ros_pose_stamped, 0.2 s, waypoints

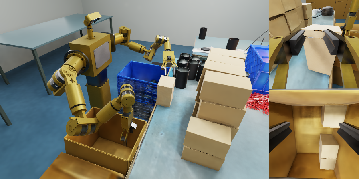R 433 -464 -91, 0 0 -100, -1 -100 0, 91. L 591 -84 198, 26 -91 -31, -96 -26 -6, 40. Camera 695 -1071 736, -28 78 -56, 94 34 0
right_pose: {position: {x: 0.4333, y: -0.4636, z: -0.0911}, orientation: {x: -1.000, y: 0.004, z: -0.002, w: 0.002}}
right_gripper: {position: 0.0910}
left_pose: {position: {x: 0.5907, y: -0.0842, z: 0.1977}, orientation: {x: 0.633, y: -0.505, z: 0.480, w: 0.339}}
left_gripper: {position: 0.0395}

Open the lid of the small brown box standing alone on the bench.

right_pose: {position: {x: 0.4318, y: -0.4648, z: -0.0921}, orientation: {x: -1.000, y: 0.004, z: -0.002, w: 0.002}}
left_pose: {position: {x: 0.5899, y: -0.1004, z: 0.2229}, orientation: {x: 0.625, y: -0.504, z: 0.484, w: 0.347}}
left_gripper: {position: 0.0393}
